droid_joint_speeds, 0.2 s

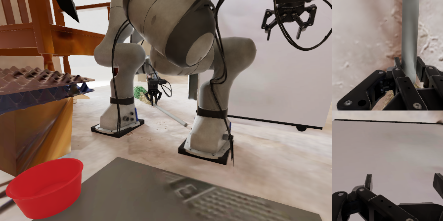R joints -17 -92 -35 -157 -23 93 -29, 140 -430 403, 47 1 -88, -2 100 0, 87. L joints 8 14 0 -150 -16 157 -27, 396 274 14, -9 -12 -99, -78 63 0, 25. Camera -666 -350 333, 86 43 -29, 44 -90 0

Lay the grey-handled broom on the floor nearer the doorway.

[0.00, 0.00, 0.00, 0.00, 0.00, 0.00, 0.00, 0.00, 0.00, 0.00, 0.00, 0.00, 0.00, 0.00, 0.00, 1.00]
